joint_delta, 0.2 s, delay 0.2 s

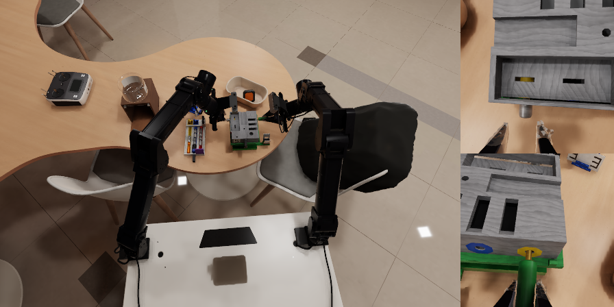R joints -3 130 103 -57 -58 -91, 459 -185 78, 7 84 -54, 100 -4 7, 14. L joints -30 138 132 -61 20 62, 461 -15 104, 14 -47 -87, -98 3 -17, 22. Camera -139 -7 927, 47 -2 -88, -7 -100 -1

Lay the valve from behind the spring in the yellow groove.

R500500500502502503486 L494513498516498494501
